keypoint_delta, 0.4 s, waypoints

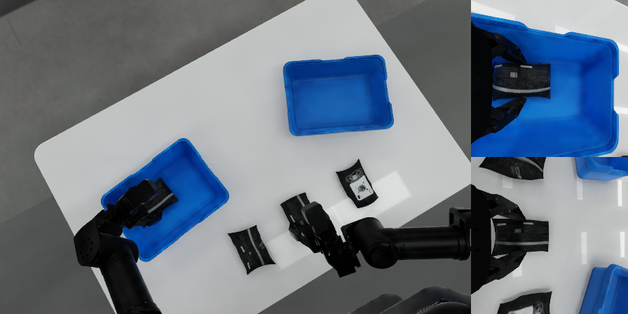R 208 1151 -17, -21 91 36, 88 1 47, 74. L -259 1155 31, 25 95 20, 63 0 -78, 82. Camera 1167, 0 99 15, 100 0 0

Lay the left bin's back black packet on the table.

R500500500536501519465500480 L500501498472500539531499466
